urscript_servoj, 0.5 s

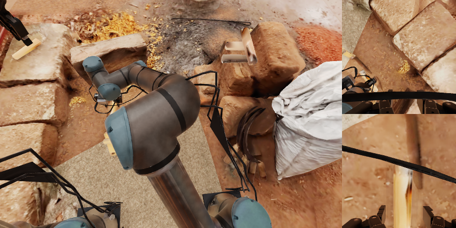R joints 120 -38 72 -122 -89 33, 580 244 26, -4 0 -100, 5 100 0, 63. L joints 96 -69 61 -82 -90 44, 624 446 431, 0 0 -100, 61 79 0, 42. Camera 83 2 841, 45 -9 -89, -10 -99 5
servoj([2.0924, -0.6673, 1.2565, -2.1243, -1.5469, 0.5686]) # right
rq_move(72) # right
servoj([1.6740, -1.1997, 1.0727, -1.4379, -1.5720, 0.7637]) # left
rq_move(132) # left

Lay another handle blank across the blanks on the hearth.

servoj([2.0930, -0.6473, 1.2629, -2.1510, -1.5488, 0.5692]) # right
rq_move(71) # right
